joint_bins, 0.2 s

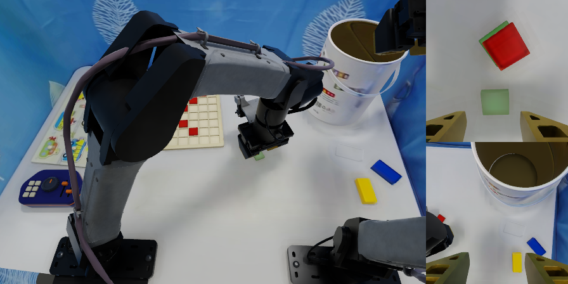R joints -12 77 97 -84 -5 -10, 274 -270 301, 45 1 -90, 0 -100 -1, 44. L joints -53 120 90 -58 -3 -77, 248 -85 33, 6 2 -100, 40 -92 1, 40. Camera -81 6 554, 55 3 -83, 4 -100 -1

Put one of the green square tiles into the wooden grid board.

128 128 128 128 128 128 122 128 133 129 130 128 126 111
